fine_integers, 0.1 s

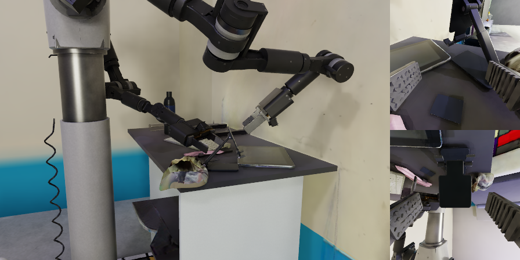R 451 -440 138, -66 33 -68, -45 -89 0, 80. L 387 -324 57, 44 -83 -34, -89 -45 -6, 80. Camera -29 -1262 301, 35 92 -18, 94 -35 0
45139,-43986,13802,-26506,6245,11565,8000,38732,-32376,5709,18540,-11839,13411,8000

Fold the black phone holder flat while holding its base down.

45141,-43992,13805,-26499,6257,11560,7922,38764,-32273,5491,18589,-11823,13398,8000
